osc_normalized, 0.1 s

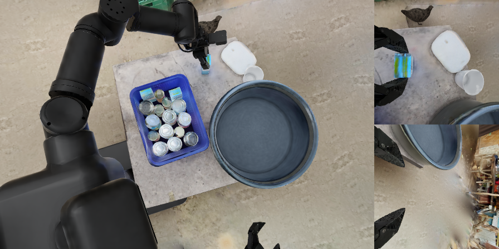R 482 -348 205, 78 19 -59, 25 -97 1, 94. L 480 474 118, 33 -10 -94, -28 -96 0, 57. Camera 239 81 1113, 4 11 -99, 95 -30 1

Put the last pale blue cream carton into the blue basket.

[0.000, 0.000, 0.000, 0.000, 0.000, 0.000, -1.00, -0.004, 0.004, 0.063, -0.001, 0.000, -0.059, 0.68]
